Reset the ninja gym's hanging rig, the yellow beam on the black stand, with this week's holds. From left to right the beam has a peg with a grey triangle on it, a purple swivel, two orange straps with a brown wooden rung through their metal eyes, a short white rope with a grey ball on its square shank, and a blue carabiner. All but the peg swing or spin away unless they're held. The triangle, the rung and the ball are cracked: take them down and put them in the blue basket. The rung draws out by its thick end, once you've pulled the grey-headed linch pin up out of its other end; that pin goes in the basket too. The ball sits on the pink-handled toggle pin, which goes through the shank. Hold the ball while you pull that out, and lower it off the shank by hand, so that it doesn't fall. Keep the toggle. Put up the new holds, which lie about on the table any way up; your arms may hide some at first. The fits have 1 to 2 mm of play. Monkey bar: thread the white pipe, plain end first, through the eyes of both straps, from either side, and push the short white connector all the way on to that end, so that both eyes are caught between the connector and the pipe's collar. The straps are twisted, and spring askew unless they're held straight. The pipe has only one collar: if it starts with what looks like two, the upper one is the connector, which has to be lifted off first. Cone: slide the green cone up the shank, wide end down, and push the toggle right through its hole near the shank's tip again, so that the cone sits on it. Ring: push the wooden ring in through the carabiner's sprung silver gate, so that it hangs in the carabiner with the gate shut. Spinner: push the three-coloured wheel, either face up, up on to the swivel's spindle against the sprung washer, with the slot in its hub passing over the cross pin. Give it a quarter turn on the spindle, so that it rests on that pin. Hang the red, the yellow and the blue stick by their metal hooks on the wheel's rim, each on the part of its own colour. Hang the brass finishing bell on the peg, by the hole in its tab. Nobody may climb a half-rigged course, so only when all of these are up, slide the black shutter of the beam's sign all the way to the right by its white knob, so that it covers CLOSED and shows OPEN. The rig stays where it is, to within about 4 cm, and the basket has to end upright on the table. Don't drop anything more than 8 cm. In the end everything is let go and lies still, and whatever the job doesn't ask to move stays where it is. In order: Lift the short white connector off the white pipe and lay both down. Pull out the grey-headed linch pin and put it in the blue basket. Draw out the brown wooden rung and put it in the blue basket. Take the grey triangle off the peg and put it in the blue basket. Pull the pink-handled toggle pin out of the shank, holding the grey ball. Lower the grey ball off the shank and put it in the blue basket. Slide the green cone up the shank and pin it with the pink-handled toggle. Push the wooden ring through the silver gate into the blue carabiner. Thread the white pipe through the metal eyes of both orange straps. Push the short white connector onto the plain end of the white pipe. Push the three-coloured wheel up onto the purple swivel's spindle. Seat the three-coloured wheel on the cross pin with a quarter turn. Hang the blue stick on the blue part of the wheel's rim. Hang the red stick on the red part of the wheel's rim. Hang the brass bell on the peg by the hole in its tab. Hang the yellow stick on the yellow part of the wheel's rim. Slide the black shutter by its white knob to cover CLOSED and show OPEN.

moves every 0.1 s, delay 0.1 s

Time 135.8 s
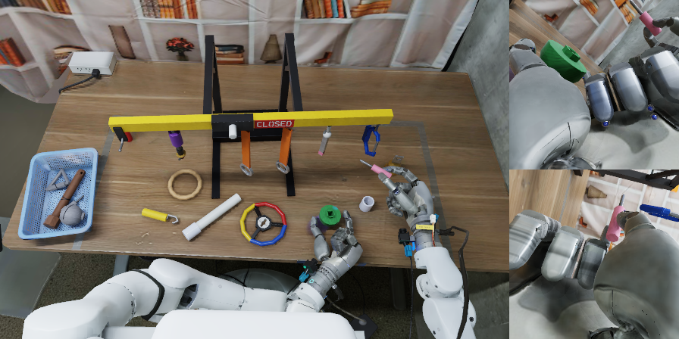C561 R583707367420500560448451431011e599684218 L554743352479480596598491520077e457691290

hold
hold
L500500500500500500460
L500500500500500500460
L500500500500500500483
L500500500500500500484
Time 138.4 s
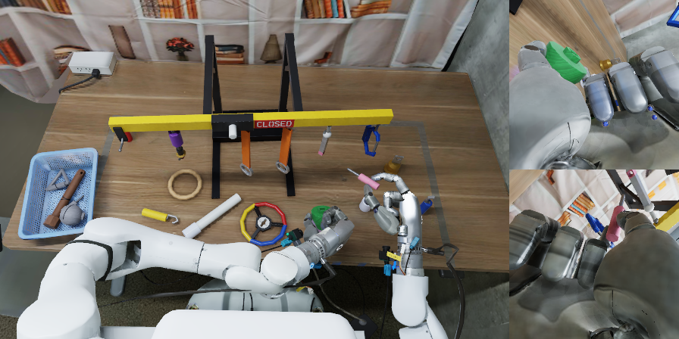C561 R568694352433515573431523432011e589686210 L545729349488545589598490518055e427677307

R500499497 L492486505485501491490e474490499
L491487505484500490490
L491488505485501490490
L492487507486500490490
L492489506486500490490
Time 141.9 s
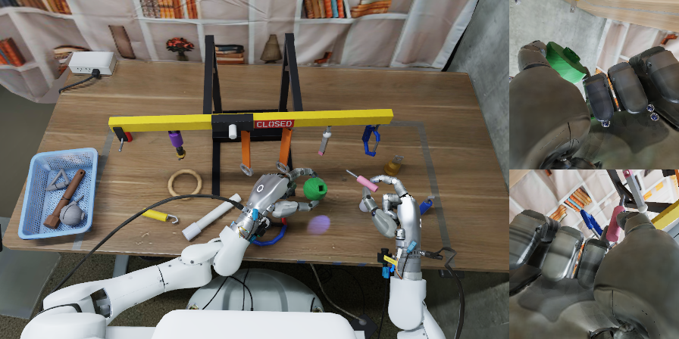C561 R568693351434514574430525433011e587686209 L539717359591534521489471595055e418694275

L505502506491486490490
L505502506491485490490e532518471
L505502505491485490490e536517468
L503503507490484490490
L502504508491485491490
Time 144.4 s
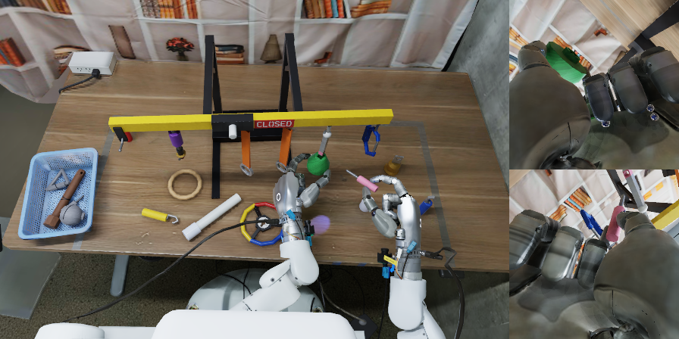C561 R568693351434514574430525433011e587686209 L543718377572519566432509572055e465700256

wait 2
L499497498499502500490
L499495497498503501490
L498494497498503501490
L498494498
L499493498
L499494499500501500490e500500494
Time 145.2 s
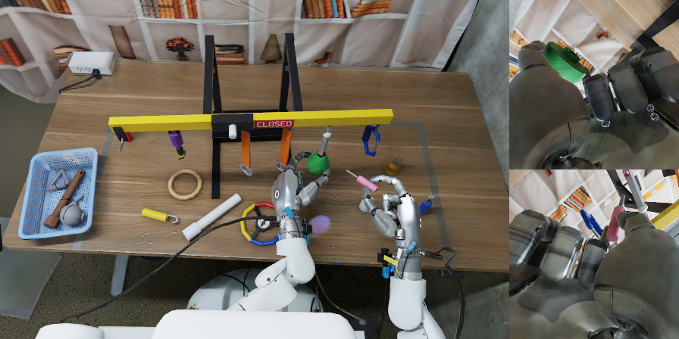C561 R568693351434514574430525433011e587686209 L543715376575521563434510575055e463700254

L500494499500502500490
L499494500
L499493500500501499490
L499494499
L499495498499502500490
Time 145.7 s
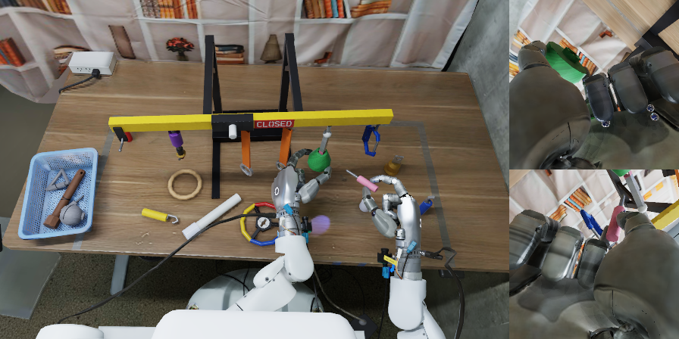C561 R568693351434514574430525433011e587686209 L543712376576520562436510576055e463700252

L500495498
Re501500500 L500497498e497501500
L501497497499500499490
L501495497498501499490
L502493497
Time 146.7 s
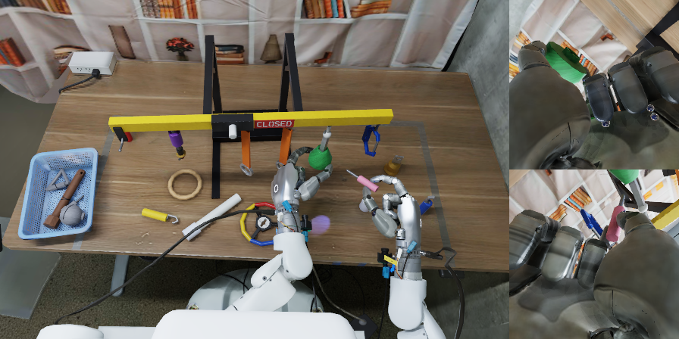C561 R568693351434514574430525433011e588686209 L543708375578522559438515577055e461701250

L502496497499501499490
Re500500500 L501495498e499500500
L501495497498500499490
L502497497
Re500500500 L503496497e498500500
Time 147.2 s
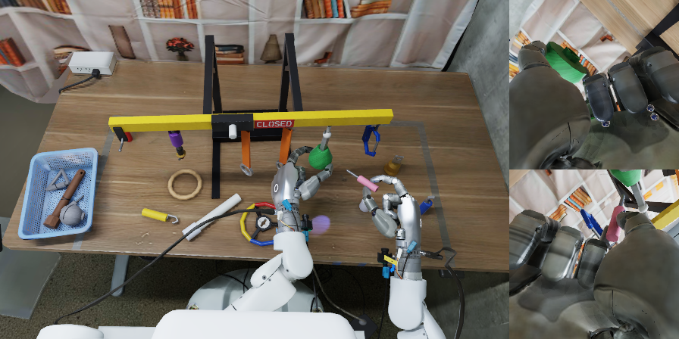C561 R568693351434514574430525433011e588686209 L543706374578522559438517576055e461701250

L502495497498501499490
L502493496498501499490
L502492496498501498490
Re500500500 L502496497e498500499
L502496497
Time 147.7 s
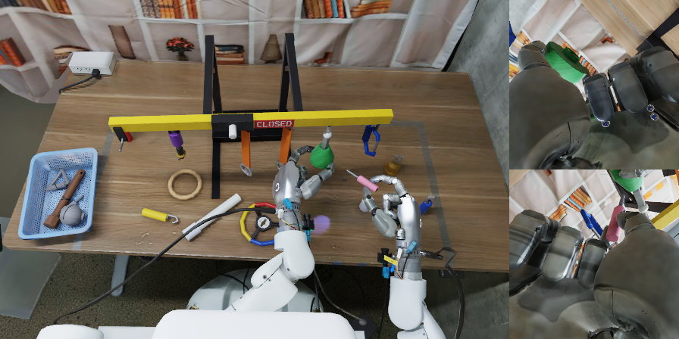C561 R568693351434514574430525433011e588686209 L544704373579523557439521576055e461701250

L502494497498501499490
Re500500500 L501495497e498500500
L501496497
L501494498499501499490
L501492497
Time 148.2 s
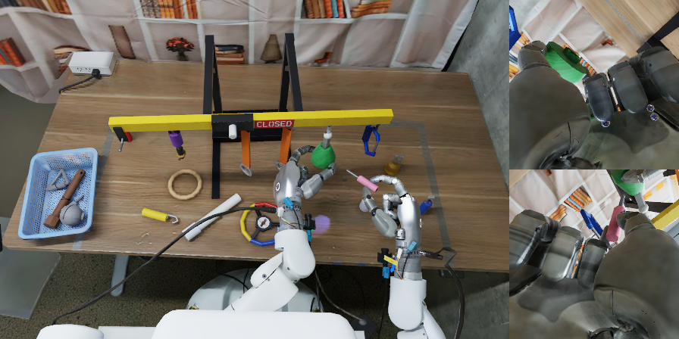C561 R568693351434514574430525433011e588686209 L544703373579523556439523576055e460701250

Re500500500 L501494498e499500500
L501495498499500499490
L501495498
L501492498
L501491499499501499490
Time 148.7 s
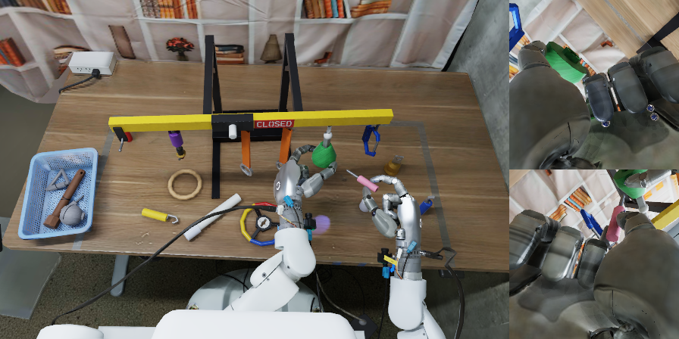C561 R568693351434514574430525433011e588686209 L544700372580524556440525576055e461701250

L501491500
L501491500
L501492500
L500489501
L500489501
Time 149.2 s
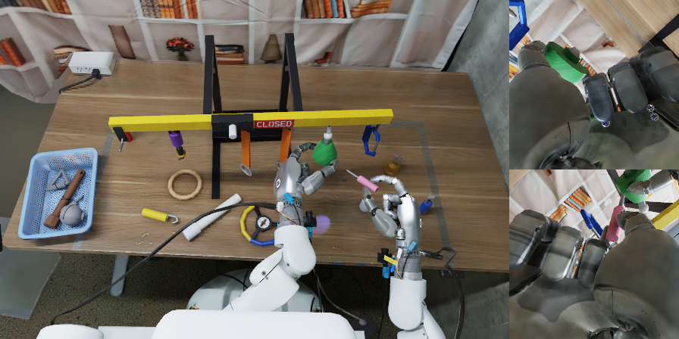C561 R568693351434514574430525433011e588686209 L544698372580525555440526576055e461701250

L500490501
L500492501
L500495500
L500496500
L501497500
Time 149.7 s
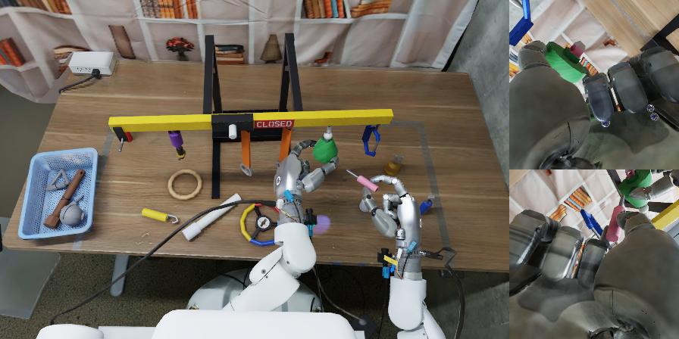C561 R568693351434514574430525433011e588686209 L544696372580524555440526576055e461701251

L501498500
L500498500
L500499499
hold
hold
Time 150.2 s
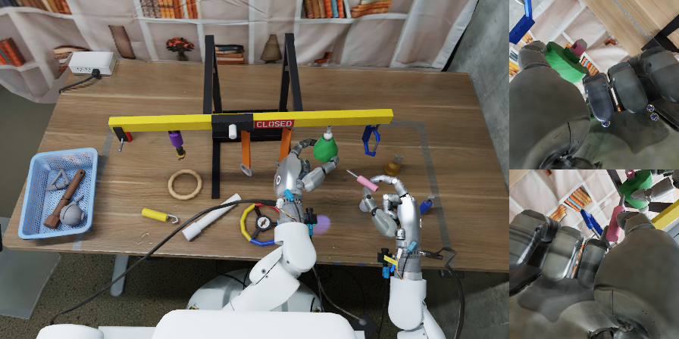C561 R568693351434514574430525433011e587686210 L544695373580524555440526576055e461701251

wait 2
R492501507
R486503512
R485502513
R492501508
R494501507501501501492
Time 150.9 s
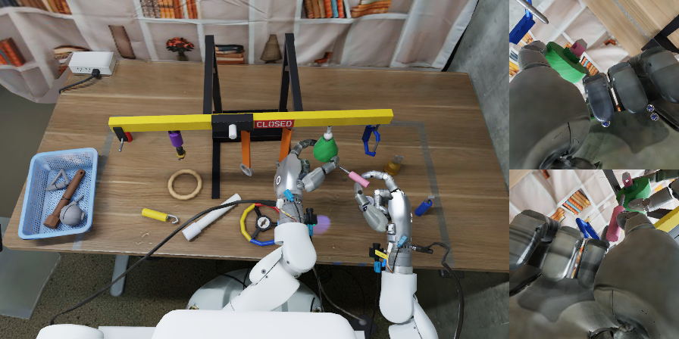C561 R563694355434514573431525432011e586689212 L544695372580524555441526576055e461701251

R493501507
R492501507
R494501506
R495501506
R495501505
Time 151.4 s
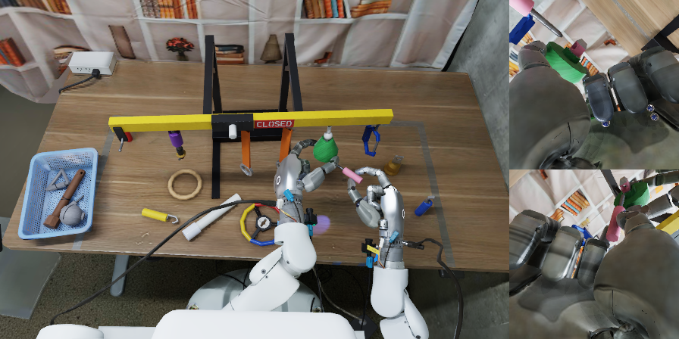C561 R560695358434513574430525433011e584691215 L544695372580524555441526576055e461701251

R495501505
R496501504
R498500503
hold
hold
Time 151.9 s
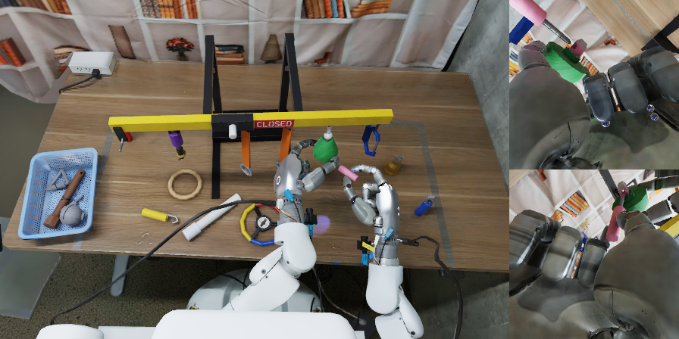C561 R558695359434513574430525433011e583692216 L544695372580524555441526576055e461701251

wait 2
R500500502
R498501502501500501492
R496501504
R495501505
R496500504
R496501504
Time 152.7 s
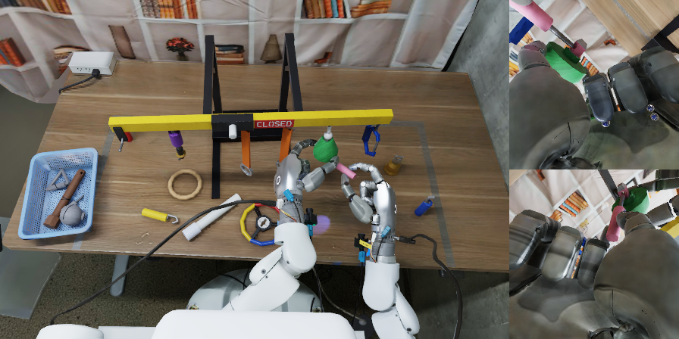C561 R556696361434512574430525433011e582693218 L544695372580524555441526576055e461701251

R495501504
R497500503
R497501504
R496501505
R496500504
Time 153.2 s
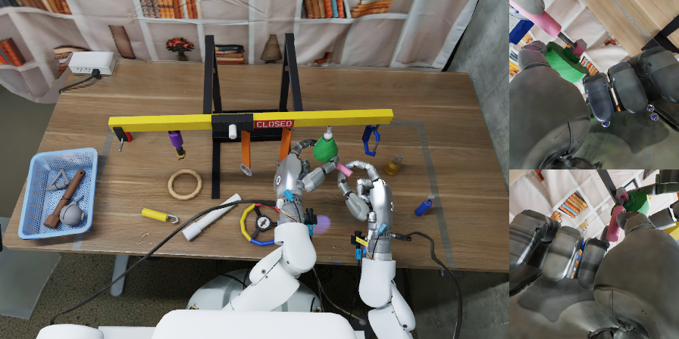C561 R555696363434512574430525433011e581694220 L544695372580524555441526576055e461701251

R496500504
R495501505
R496500504
R497500504
R496501504
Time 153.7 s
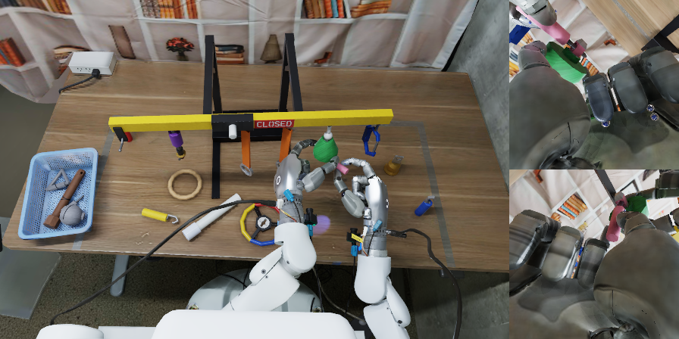C561 R553697365434512574430525433011e580695222 L544695372580524555441526576055e461701251

R496500504
R497501504502500501492 L499500503503500501490
R498502505505500502492 L499501505505500502490
R499502504504500501492 L499502504504500502490
R499502505504500501492 L498502504504500501490
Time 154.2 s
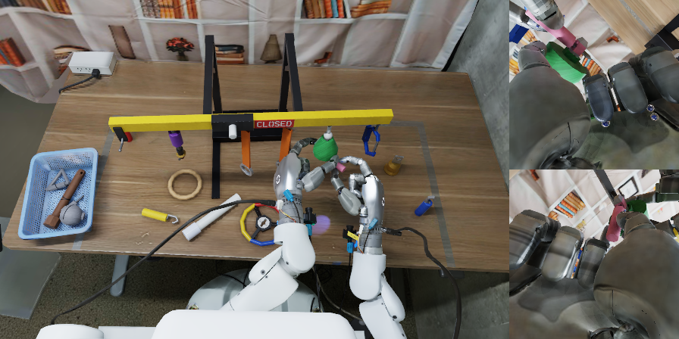C561 R551698367434508575429527435011e579697226 L544695373580522555440522577055e460701252

R498502506506500502492 L498502506506499502490
R498502505504500502492 L498503505504499502490
R500501502 L499503503
L499501501
Le503499497
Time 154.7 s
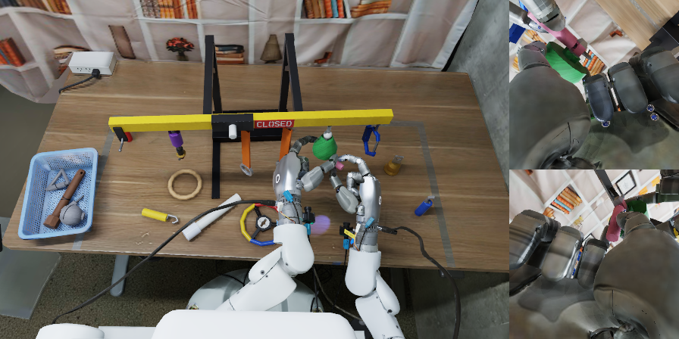C561 R551698368434503575429529436011e578699230 L544695374580520557440517578055e459701253

hold
hold
hold
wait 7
R501500499
L500502500
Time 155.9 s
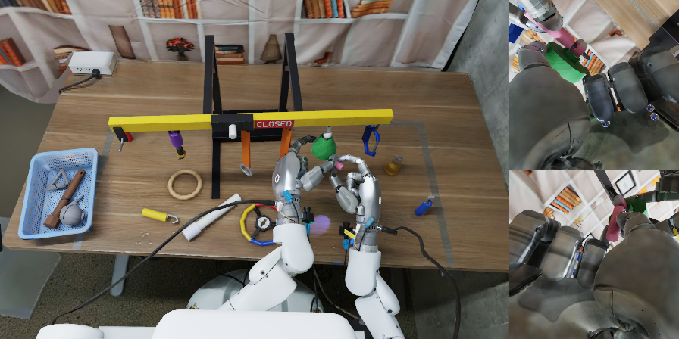C561 R551698368434503575429529436011e578699230 L544695375580521557440517578055e459701252

L500503500
L500503500
L499503500
L500502500
hold
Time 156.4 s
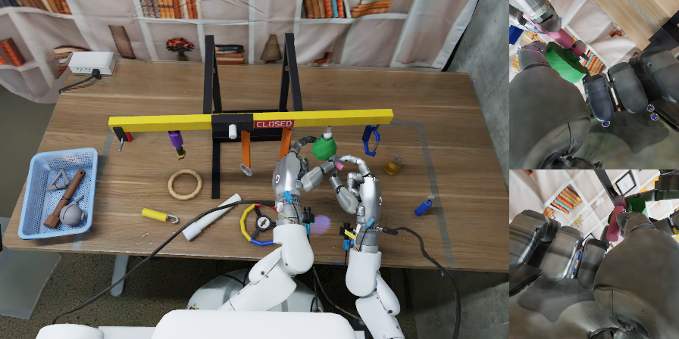C561 R551698368434503575429529436011e578699230 L544696375580520557440516578055e459701252

hold
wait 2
R500500500500500500540 L499500500500500500525
R500500500500500500540 L499500500500500500525
R500500500500500500540 L500500500500500500516
R500500500500500500530
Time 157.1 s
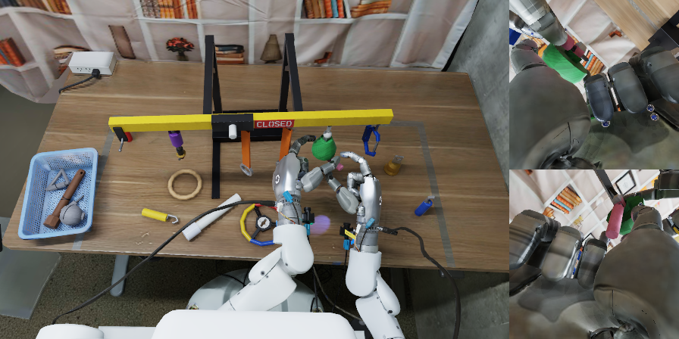C561 R551698368434503575429529436052e578698230 L544696375580520557440517578074e459701252

R500500500500500500520
R500500500500500500508
hold
hold
hold
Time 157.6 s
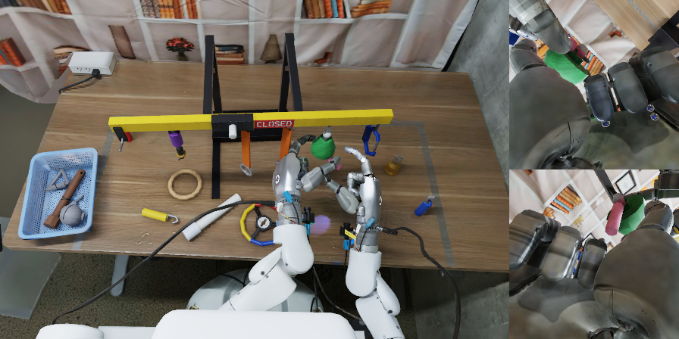C561 R551698368434503575429529436071e578698229 L544696375580520557440517578074e458701251

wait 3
R509495489 L491500488
R517490478 L483499475
R513493483 L487501479
R516493487498497500500 L487502479500501501500
R524490487496493501500 L481502475500502502500
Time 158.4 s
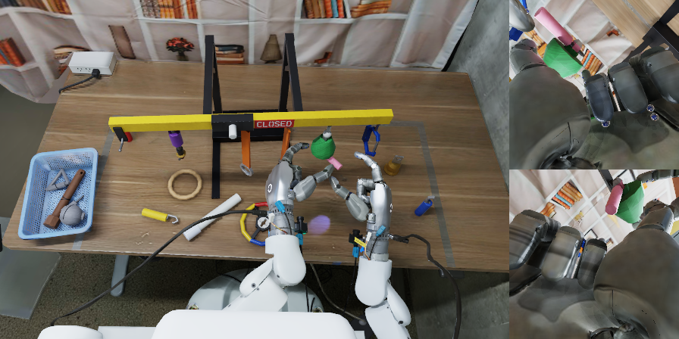C561 R557695361433503574429527434071e583695224 L538696367579520557440516578074e452702245

R520493491497495500500 L486503480
R518495496497494500500 L484506482500503503500
R522495497495491501500 L478509480500505505500
R530493498494490500500 L473513478500506506500
R528495498494490500500 L470513483500506507500
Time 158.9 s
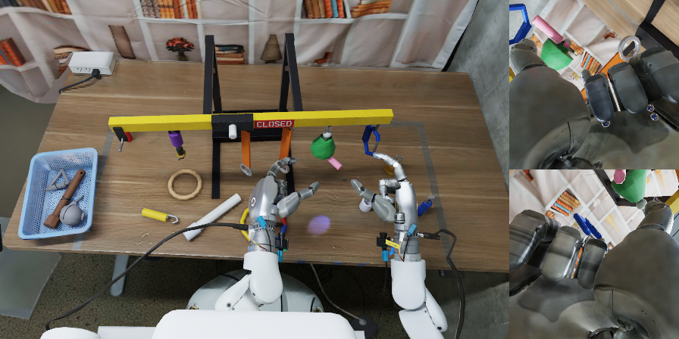C561 R569691359423506563439519423071e596687222 L528700357582526551444512582074e438701237

R528496499494490500500 L468515487500507508500e459490486
R529497499493490501500 L466515489500507508500
R522498500494491500500 L465516494500506508500
R515500501495492500500 L465518499500506508500
R510501502496494500500 L471514502500505507500
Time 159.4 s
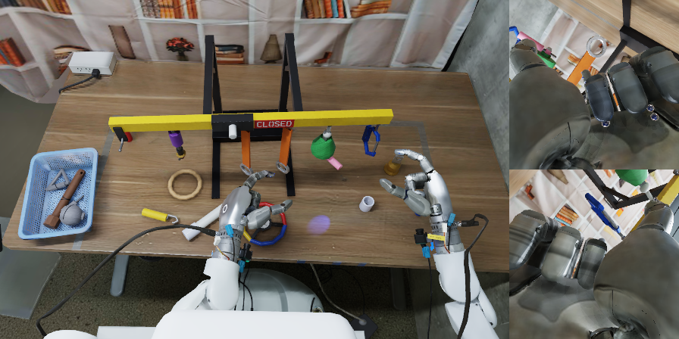C561 R581688358413509548453509412071e610678226 L513708352583538541454506589074e419696233

R509500503496495500500 L471514504500505507500
R509499503496494501500 L470516505500506507500
R510499502497494500500 L467519507500506509500
R510500505495492500500 L466521507499506509500
R509499508494490501500 L465520507499506509500
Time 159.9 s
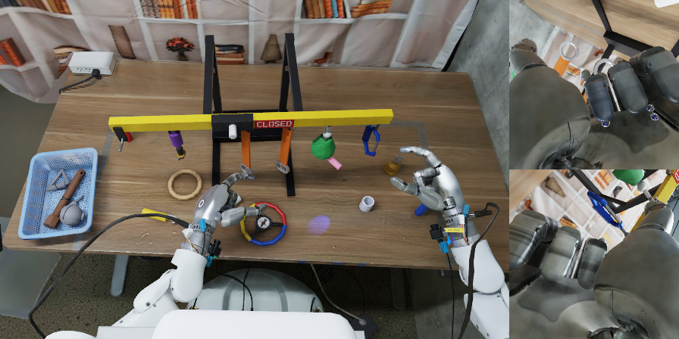C561 R585687359407511536464502407071e616673231 L499716354582548531463502593074e404688236

R507499509494490501500 L465520507500505509500
R504501510493491501500 L466520507500505509500
R502502511493491501500 L466522506499506509500
R501501510494491501500 L465521506498506509500
R500501511494491502500 L465521507498506510500
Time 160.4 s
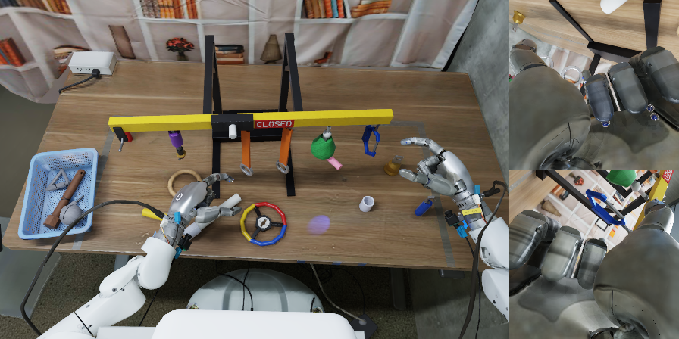C561 R587685364402511518481491402071e620669242 L483726357577560522474499596074e393679240

R499501513494490502500 L465520507499506510500
R498501514494490501500 L467519508499505509500
R497500516494490501500 L466519509499505509500
R495500517493489502500 L466518510499506509500
R495500515493490502500 L468516510499505509500
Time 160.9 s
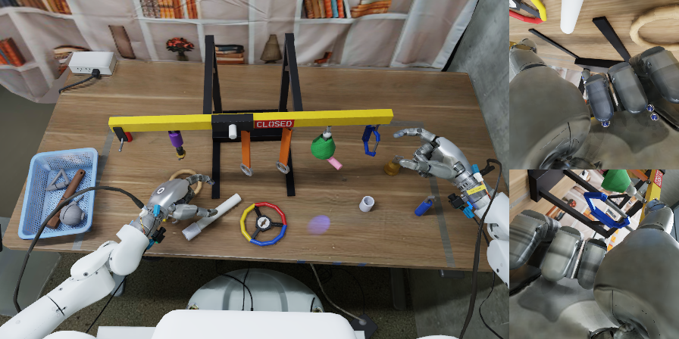C561 R585685370400508498500480402071e620669255 L468735360569571512485498599074e386672246

R496500515494491502500 L468515512499504509500
R496500515494491502500 L468515513498505509500
R496499516494491502500 L465516514498506510500
R497499512496494501500 L475511511499504507500
R496500511496494501500 L475510512499503507500
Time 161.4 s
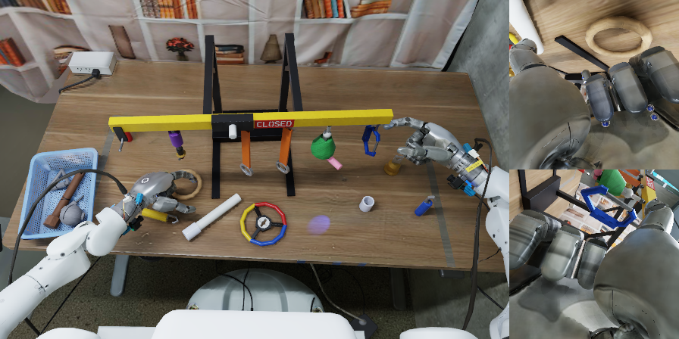C561 R583684376402504482516472405071e617670270 L453741366559581506493498600074e384668254

R494501510495492502500 L473512512498505508500
R494500512495493502500 L469512515498504509500
R497500510496495501500 L477507512499502506500
R491500505497496501500 L490503505500501503500
R485501502497497501500e502495504 L497503500
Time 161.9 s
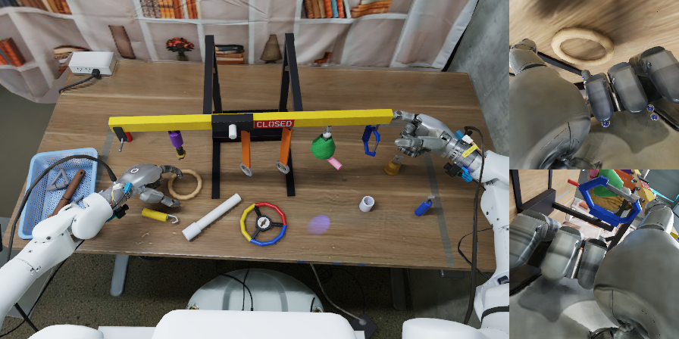C561 R581683380404500472527466410071e614670280 L444745371551586501499500600074e384667259

R485502500498497500500e503495501 L499503499
R486504497498498499500 L499502499
R488502496
R490502495
R492501497
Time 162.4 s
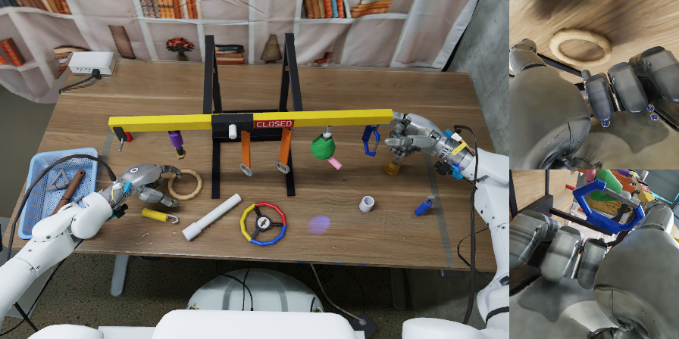C561 R574684379405499470529464411071e615669279 L444745371550586501499500600074e384667259

R492500497
R492500497
R493501497
R496501498
hold
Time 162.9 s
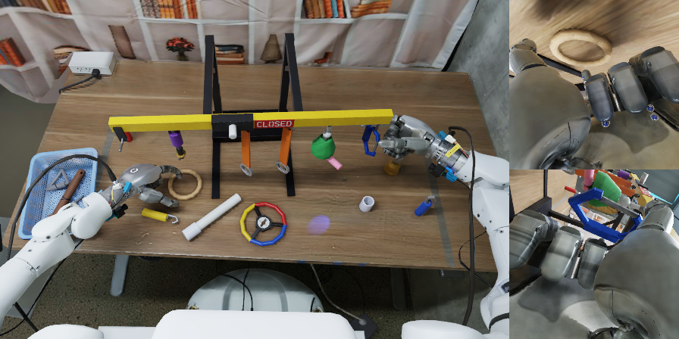C561 R571684378405499469529464411071e616669277 L444745371550587501499500600074e384667259

Re502496502
Re502496503
R499502500
hold
hold
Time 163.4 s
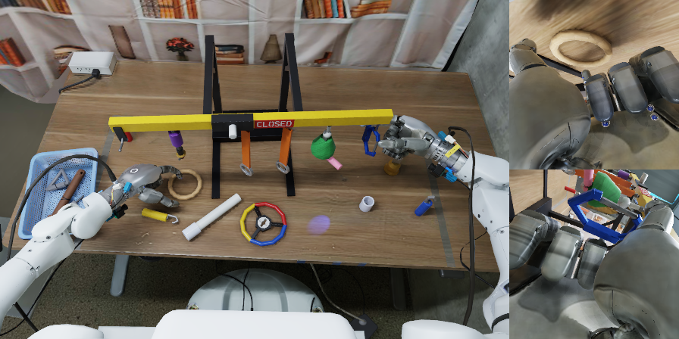C561 R571684378405499470529464411071e617668277 L444745371550587501499500600074e384667259

hold
hold
hold
hold
hold
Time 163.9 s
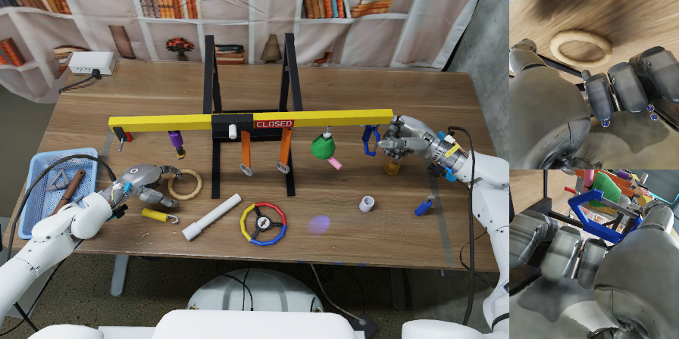C561 R571684378405499469529464411071e617668277 L444745371550587501499500600074e384668259

hold
R498500499 L505505499500500500460
R497499498501499500500 L509510498500501500460
R497499497 L511510498500500499484
R498500498 L507506500
R498501499 L505504501
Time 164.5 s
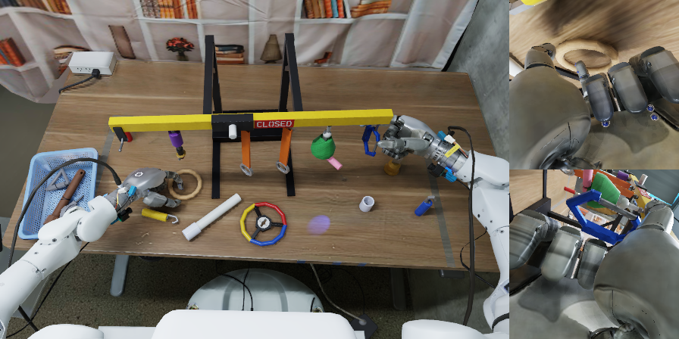C561 R571684378405499469529465411071e617668277 L446749369550587500500500600034e385670260

R498500499 L505505502
L505505503
L505505502
L505505502
L504504502
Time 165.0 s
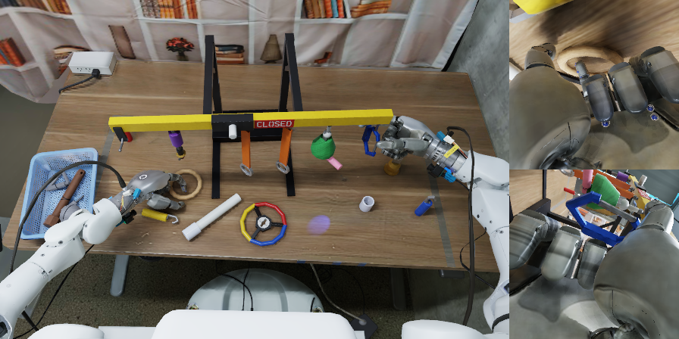C561 R570684377405499469530465411071e617668277 L448752369550587500500500600034e387672260

L502501503
L501498503
L501498502
L501498502
L501498502
L501498502
L501498501
hold
R500500500500500500462 L501499500500501500465
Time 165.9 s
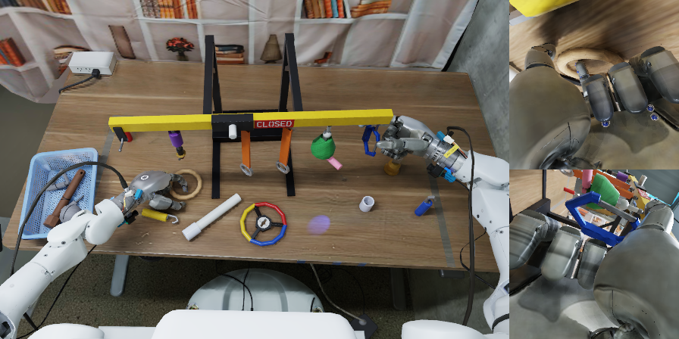C561 R570684377405499469530465411071e617668277 L449753370550587500499500600034e387673260

R500500500500500500462 L500500500500501500465
R500501500500500500486 L499500500500500500493
R500501500500500500487 L499502499500500500494
R500501500500500500487 L500501499500500500494
hold
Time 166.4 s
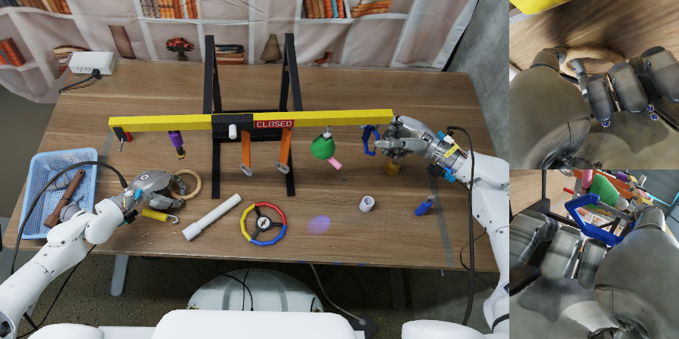C561 R570683377405499469530465411051e617668277 L449753370550586500500500600009e386672260

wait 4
L501485500
L501470499
L501473500
L508479490500502501494
L515481479498502501494
L513483482
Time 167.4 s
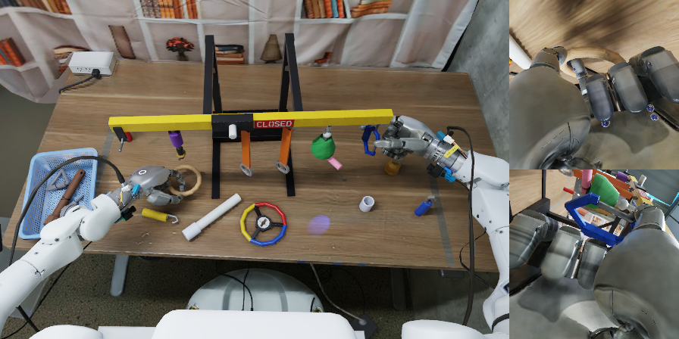C561 R570683377405499469530465411051e617668277 L451742366550587499500501600009e383666257

L515488480499503502494
L518491475499502502494e496493484
L524489470499503501494e498495481
L516492480
Re503495500 L514492481499502501494
